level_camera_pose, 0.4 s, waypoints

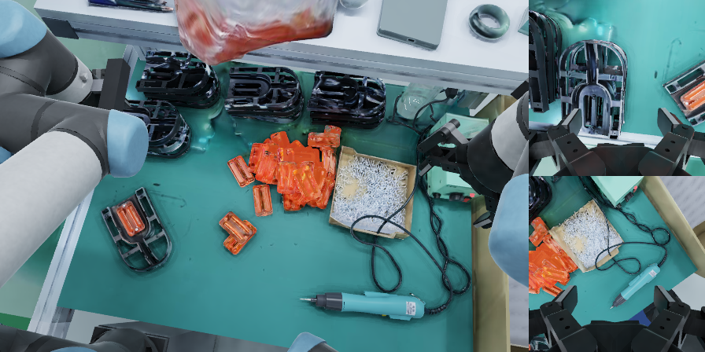R 250 478 143, 0 100 -3, 65 -2 -76, 85. L -270 654 327, 14 99 4, -6 5 -100, 85. Camera 787, 0 94 33, 100 0 0
R562619286500600497565498424085 L433664332514599504494505400085

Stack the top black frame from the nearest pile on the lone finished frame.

L429670332516599504486506401085
